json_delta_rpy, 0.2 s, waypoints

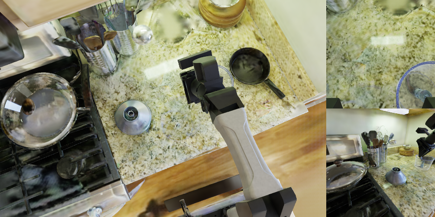R 438 -4 139, 56 4 -83, 3 -100 -2, 32. Camera 246 165 903, 22 -7 -97, -33 -94 0

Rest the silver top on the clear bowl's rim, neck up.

{"arm": {"position": {"x": -8.7, "y": 37.6, "z": 12.7}, "rotation": {"roll": -0.8, "pitch": -3.5, "yaw": -2.0}, "grip": 0.45}}
